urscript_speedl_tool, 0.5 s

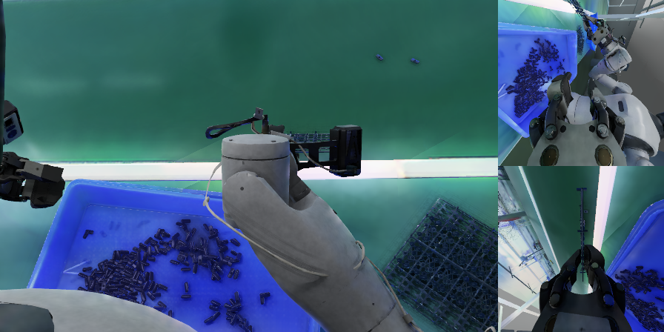R -35 724 486, 10 74 66, -6 67 -74, 5. L -356 649 410, 95 31 -1, 31 -95 0, 28. Camera 858, -10 84 54, 99 12 0

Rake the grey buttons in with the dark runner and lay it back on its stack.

speedl(in_tool([0.053, -0.046, -0.045, 0.28, -0.01, 0.01]), a=5) # right
rq_move(255) # right
speedl(in_tool([0.000, 0.000, 0.000, 0.00, 0.00, 0.00]), a=5) # left
rq_move(195) # left
